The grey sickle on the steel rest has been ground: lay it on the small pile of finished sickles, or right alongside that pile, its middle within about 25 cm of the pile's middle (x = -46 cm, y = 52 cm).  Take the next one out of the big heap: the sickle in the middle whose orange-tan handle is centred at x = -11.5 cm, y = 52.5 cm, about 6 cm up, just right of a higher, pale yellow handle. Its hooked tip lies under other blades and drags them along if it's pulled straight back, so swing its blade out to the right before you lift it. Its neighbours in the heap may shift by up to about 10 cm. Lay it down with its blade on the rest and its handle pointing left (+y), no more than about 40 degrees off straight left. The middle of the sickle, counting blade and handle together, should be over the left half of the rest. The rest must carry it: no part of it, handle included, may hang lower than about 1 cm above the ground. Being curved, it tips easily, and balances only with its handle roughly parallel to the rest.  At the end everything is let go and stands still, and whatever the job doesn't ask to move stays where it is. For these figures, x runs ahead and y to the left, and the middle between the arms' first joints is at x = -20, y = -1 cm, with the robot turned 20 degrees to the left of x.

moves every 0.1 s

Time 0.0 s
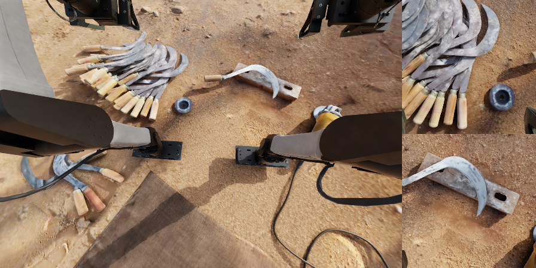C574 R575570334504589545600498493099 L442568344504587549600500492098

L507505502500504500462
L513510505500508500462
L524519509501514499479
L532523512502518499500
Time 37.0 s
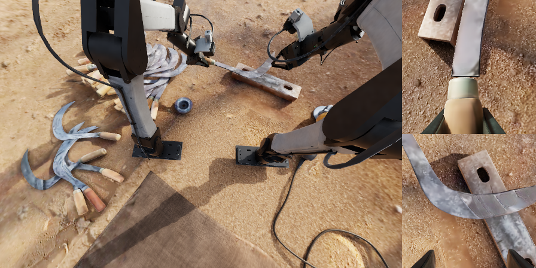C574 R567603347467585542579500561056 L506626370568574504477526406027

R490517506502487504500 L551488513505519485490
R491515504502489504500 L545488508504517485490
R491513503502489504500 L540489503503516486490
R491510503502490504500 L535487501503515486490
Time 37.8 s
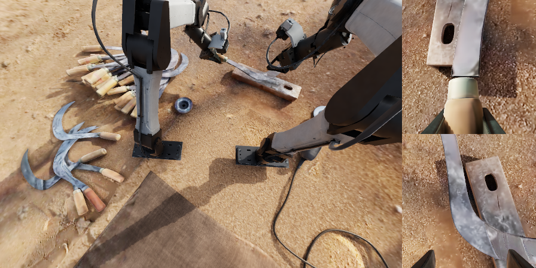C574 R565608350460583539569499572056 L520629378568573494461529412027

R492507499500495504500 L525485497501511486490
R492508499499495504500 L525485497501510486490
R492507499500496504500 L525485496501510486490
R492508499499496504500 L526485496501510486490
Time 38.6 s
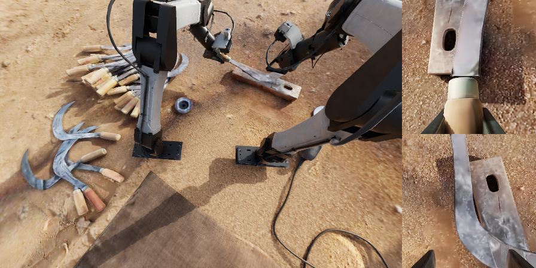C574 R565610350459583538567498574056 L524630379568573490457528414027

R493503498499498505500 L517482495501507485490
R494503498499498504500 L517483494501507486490
R495503497499498503500 L516484494500506486490
R497502497 L514485495500505488490
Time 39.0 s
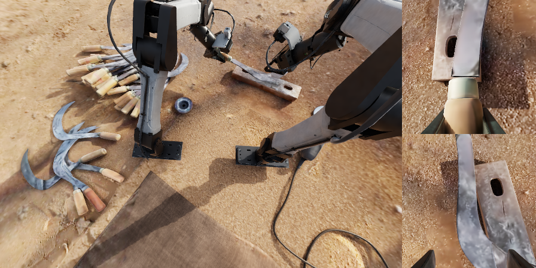C574 R564611350456582537565501576056 L526629379571570489456532416027

R498501498 L512487495499504490490
L509490496499503492490
L506493497498502494490
L503495498499501496490
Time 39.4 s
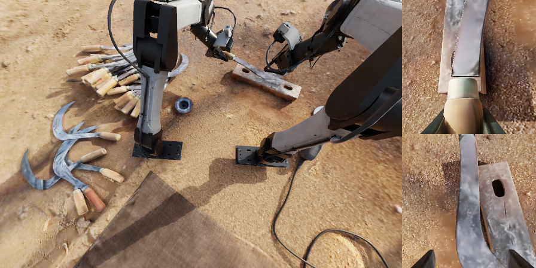C574 R563611350455581537565501576056 L528626378575565487456535417027

L501498499
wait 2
L498502500
L498502500
L498502500
L498502500
L498501500
L498502500
L499502500
R494509505500501499500
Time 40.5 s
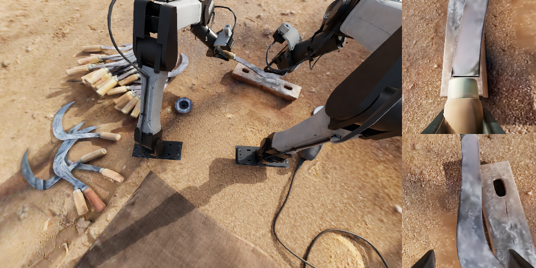C574 R563611350455581537565502576056 L529626378576563487456536418027

R488517510500502498500
R483524515500503498500
R486523518501504497500
R495515517503505497500
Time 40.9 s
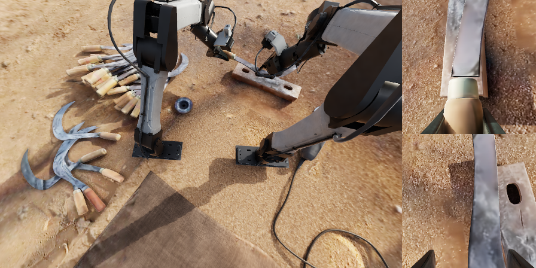C574 R557618351454582534564504577056 L529626378576563487456536418027

R499511517504505496500
R500509516504505497500
R498510515503504497500
R498510513502503497500
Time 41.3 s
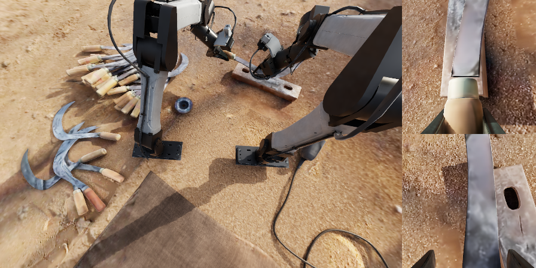C574 R555622354456582536566502575056 L529626378576563487456536418027

R499508511502503497500
R500507511502503497500
R500507510502503498500
R499508510502502498500
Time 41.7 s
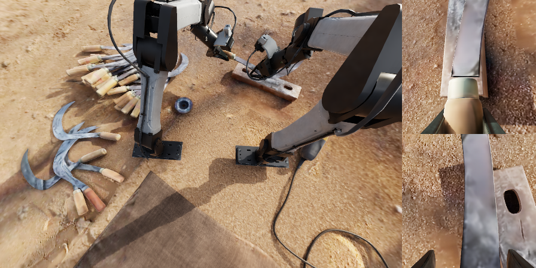C574 R554624355456582537566502575056 L529626378576563487456535417027

R500507508502502498500
R501504507502502498500
R502501507502502498500
R502500506502502498500
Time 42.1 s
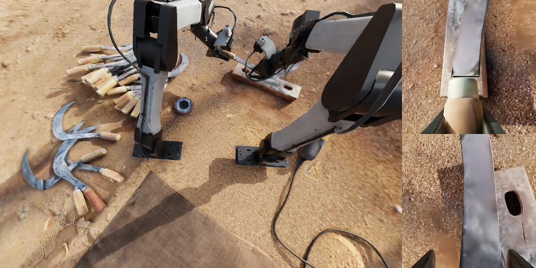C574 R554625356456582537566502575056 L529626378576563487456535417027

R502501506501502498500
R502500505501502498500
R502500504
R501500503
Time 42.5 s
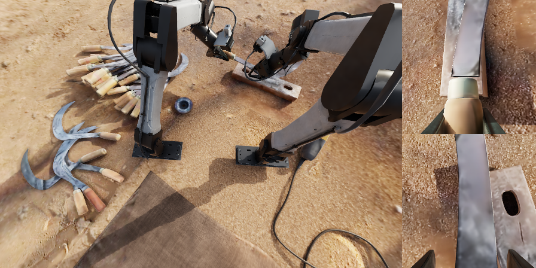C574 R554626357458583538567501574056 L529626378576564487456535417027

R501499502
hold
hold
hold
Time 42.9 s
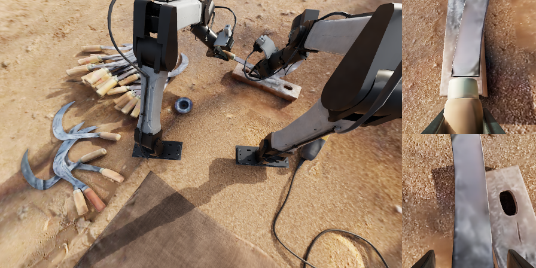C574 R554626357459583538568500573056 L529626378576564487456535417027

R500499500500500500460
R500499500501500500460
R500499500500500500463
R499499500500499500470
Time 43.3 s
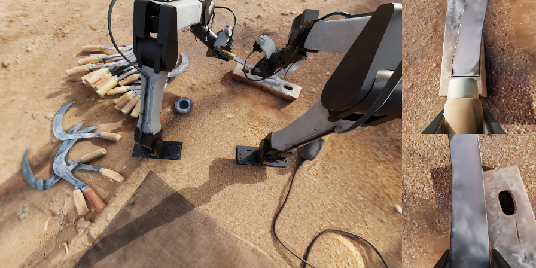C574 R554626357459583539568499573031 L529626378576564486456535417027

R499499500500499500470
R499499500500499500470
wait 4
L500500500500500500534
L500500500500500500534
L500500500500500501528
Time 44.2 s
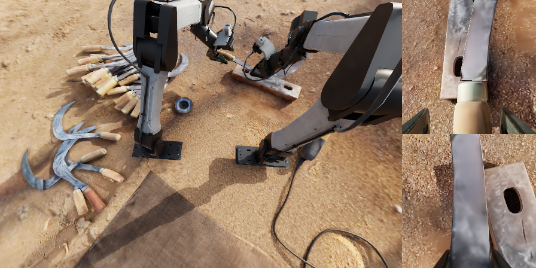C574 R554627356459584536568502574030 L529625377577562486457535417059

R501496504 L498503501
R502494506504500499490 L497503502
R502494506504500499490 L497503502
R502494506504500499490 L497503502
R502494506504500500490 L495495500
R502495506504500500490 L492488498
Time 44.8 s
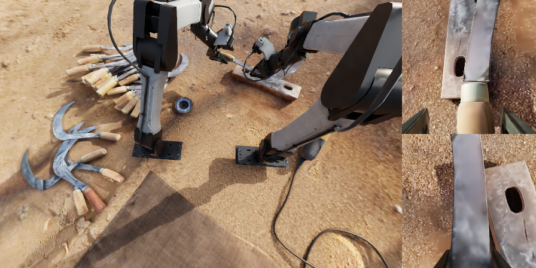C574 R554627356459584536568502574030 L529625377577563486457534417060

R501495505503500500490 L485476497501499502500
R501496503 L478463497503498502500
R501496502 L477456499504497502500
R504499504502502501490 L471448502506496502500
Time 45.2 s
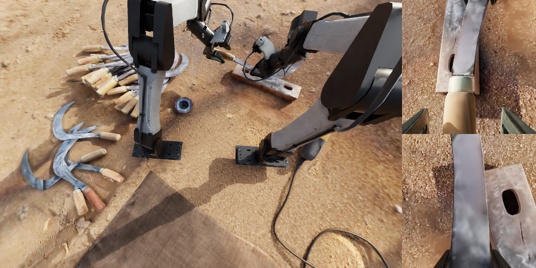C574 R554627357459583537567500574030 L524621376575564486457531415060

R506501507501504501490 L470446502507496502500
R507503509501505501490 L469451501506496503500
R510511510500507502490 L466454501505496504500
R512519512499508503490 L465455501504496504500
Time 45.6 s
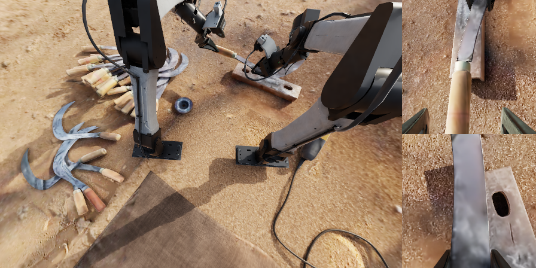C574 R556626360460582541570498572030 L516609379575566492461534414060

R513527513498509503490 L464455500504495505500
R508525508497507503490 L473465496503497504500
R506528506498506503490 L483475493503499503500
R506531504498506503490 L492483492502500502500
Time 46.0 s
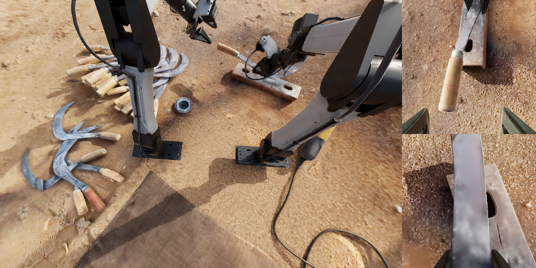C574 R559631364462581545573497568030 L509602380573568495464533413060

R506532502497506503490 L495488493
R505534499495505503490 L496487495503501501500
R503530498496504503490 L497487495503501501500
R502527498497504502490 L498488496503501501500
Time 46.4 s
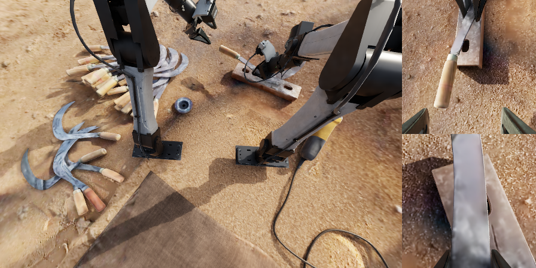C574 R561636366462581546575498566030 L508601379573568495463533413060

R502526496497504502490 L499489498503500500500
R501523495496503502490 L499493500
R501522494496503502490 L500498501
R501523494496503502490 L500502501
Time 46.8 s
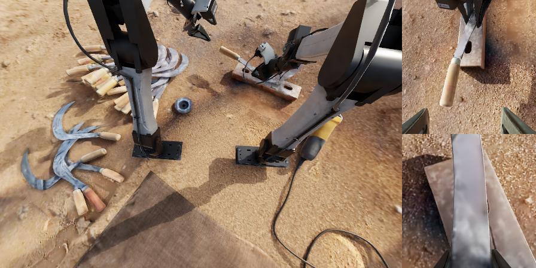C574 R561639367463580547576497565030 L508597378573569497463535414060

R500524493495503502490 L501505501
R499525492495502502490 L500505502
R499523491495502502490 L501504501
R499519490495502502490 L500505501
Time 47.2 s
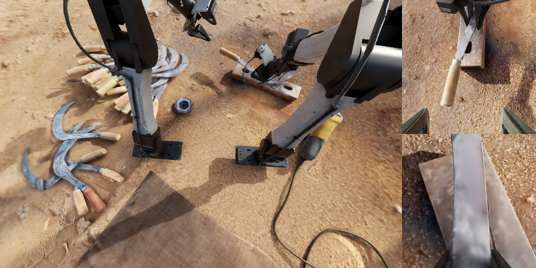C574 R561642367463580547576497565030 L508597378573569497463535414060

R499517490495502502490 L500505500
R499516491495502502490 L500505500
R499516490495502502490 L500505500
R499516490495502502490 L500504500
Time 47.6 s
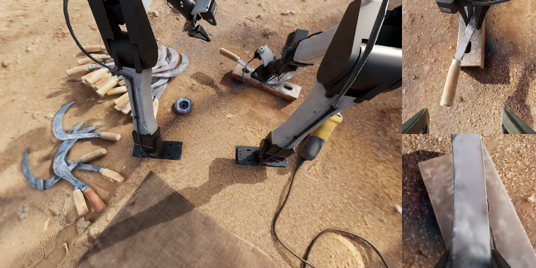C574 R561643367463580547576498564030 L508598378573569497463535414060

R499514491495502502490 L500502500
R499510494496501502490 L500503500
R500503498 L500502500
L500502500
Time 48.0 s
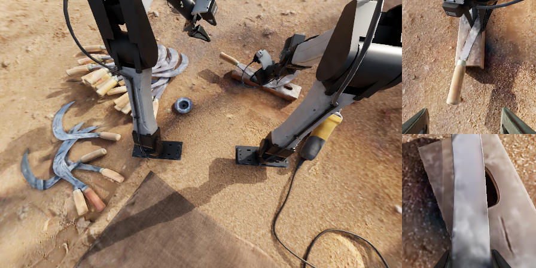C574 R561646365462581544577501563030 L508598378573569497463535414060

hold
L501502500
hold
hold
L500502501
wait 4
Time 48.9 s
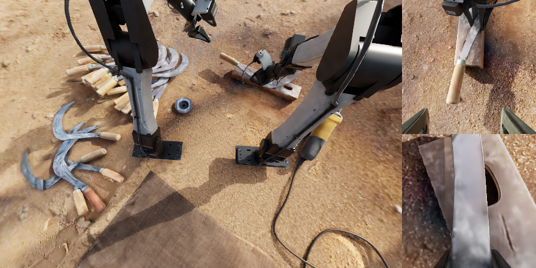C574 R561646365462582544577502563030 L508598378573569496463535414060

R499498501
R500498501
R500498502
R500498502501500500528
R500498502501500499528
R500499502501500499526
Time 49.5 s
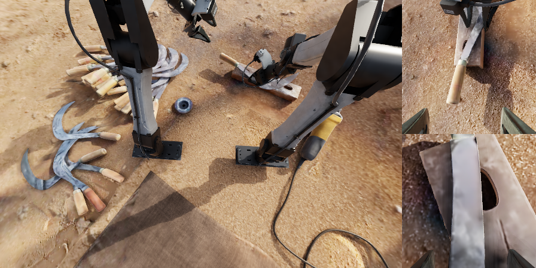C574 R561645366461581545577502564057 L508599378573569496463534414060

R501501498
R501503496
R501503495
R500503495
R501495494
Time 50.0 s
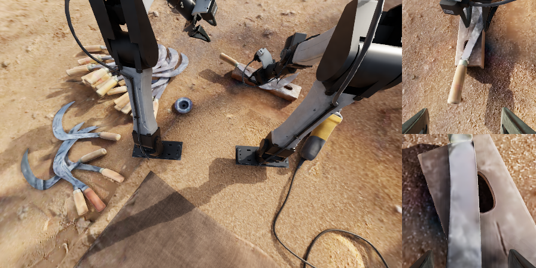C574 R561645366462580545577501564058 L508598378573569496463535414060

R502487493
R508472490
R513460487
R521451486
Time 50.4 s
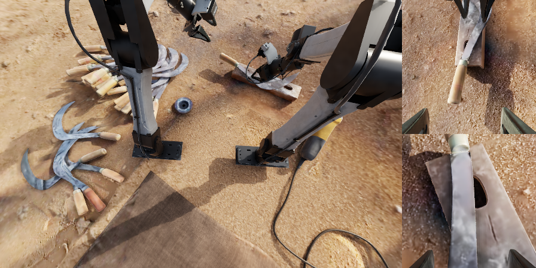C574 R564636365463580547578499563058 L508598378573569496463535414060

R524446485
R524447481496498501500
R523450477495497503500
R522451474494497504500
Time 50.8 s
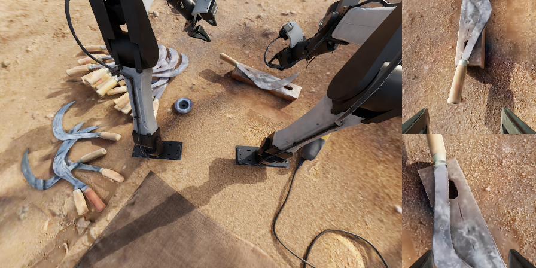C574 R576616363466580550579496561058 L508598378573569496463535414060

R521450473494497504500
R509467478494496504500
R497485482494496504500
R489501485494496504500
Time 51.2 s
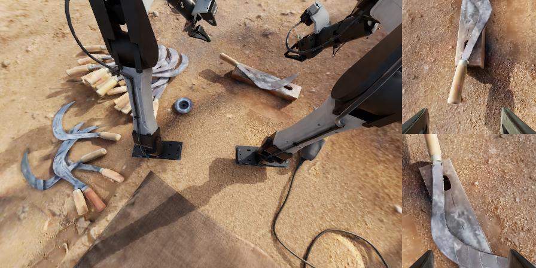C574 R583605360466580549580497560058 L508598378573569496463535414060

R489505489494496504500
R491503493496497503500
R492502495497497503500
R494501498499498502500
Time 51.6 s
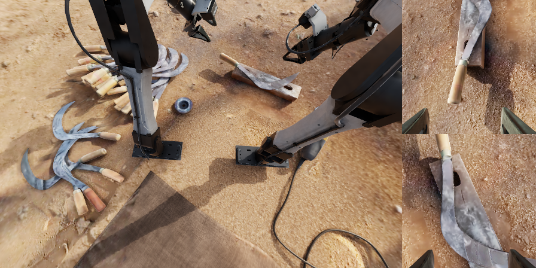C574 R581606357463581545578501562058 L508598378573569496463535414060

R496501500
R498501501
hold
hold
